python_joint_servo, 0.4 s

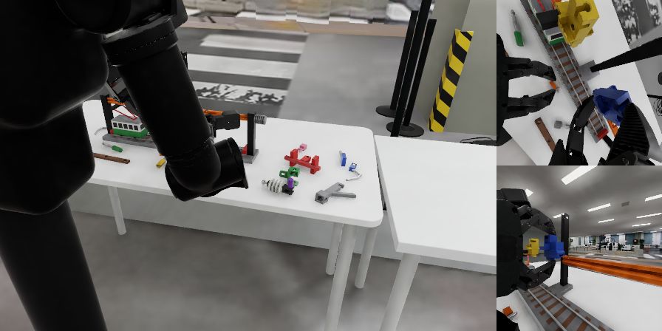R joints -5 -17 26 -85 -106 1 9, 599 -57 165, 90 43 0, 1 0 -100, 68. L joints -59 23 -75 -79 97 56 37, 519 13 70, 35 -24 -91, -57 -82 0, 21. Camera -420 -484 559, 84 19 -50, 22 -98 1
right.servo_j([-0.094, -0.292, 0.461, -1.484, -1.846, 0.018, 0.159])
right.gripper.move(0.068)
left.servo_j([-1.034, 0.401, -1.307, -1.371, 1.686, 0.971, 0.652])
left.gripper.move(0.021)

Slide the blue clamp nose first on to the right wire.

right.servo_j([-0.101, -0.311, 0.488, -1.486, -1.870, -0.003, 0.165])
right.gripper.move(0.027)
left.gripper.move(0.022)
